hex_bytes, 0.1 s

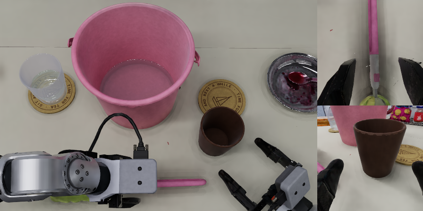R 156 636 186, -67 8 74, 74 2 67, 82. L -40 630 144, 50 86 12, 2 13 -99, 51. Camera 693, 0 91 42, 100 0 0

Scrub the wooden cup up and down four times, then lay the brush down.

7FD80B87C80080080000D8077FF85480380A7FA938
